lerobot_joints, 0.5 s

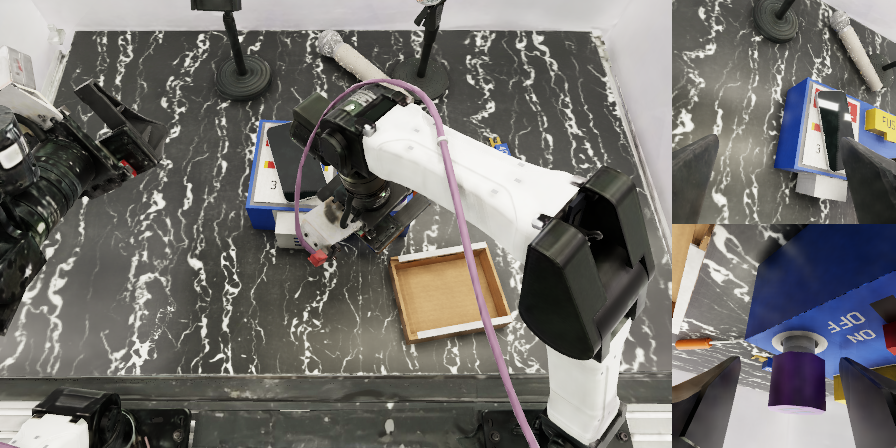R joints 44 119 101 -75 12 -87, 326 -87 105, 10 -19 -98, 74 67 -5, 75. L joints -7 54 48 -17 -2 -30, 324 254 252, 92 -8 -38, 11 -88 46, 91. Camera -2 1 717, 42 0 -91, 0 -100 0
{"right_j1.pos": 43.7, "right_j2.pos": 119.1, "right_j3.pos": 100.8, "right_j4.pos": -75.0, "right_j5.pos": 11.5, "right_j6.pos": -87.4, "right_grip.pos": 82, "left_j1.pos": -7.0, "left_j2.pos": 53.9, "left_j3.pos": 48.3, "left_j4.pos": -17.3, "left_j5.pos": -1.8, "left_j6.pos": -30.5, "left_grip.pos": 100}

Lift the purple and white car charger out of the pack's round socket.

{"right_j1.pos": 43.2, "right_j2.pos": 117.3, "right_j3.pos": 100.2, "right_j4.pos": -72.9, "right_j5.pos": 11.5, "right_j6.pos": -87.5, "right_grip.pos": 77, "left_j1.pos": -7.0, "left_j2.pos": 53.9, "left_j3.pos": 48.3, "left_j4.pos": -17.3, "left_j5.pos": -1.8, "left_j6.pos": -30.5, "left_grip.pos": 100}
